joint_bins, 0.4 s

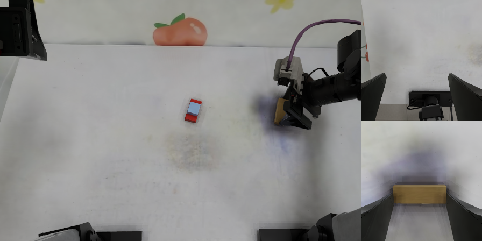R joints -13 105 60 -44 -37 -84, 316 -224 23, 15 59 -80, 95 -30 -4, 72. L joints 12 85 111 -87 6 11, 276 277 326, 50 1 -86, -1 -100 -1, 87. Camera 59 48 614, 36 -1 -93, -1 -100 1

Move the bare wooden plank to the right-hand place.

128 128 128 129 128 129 89 128 128 128 128 128 128 255
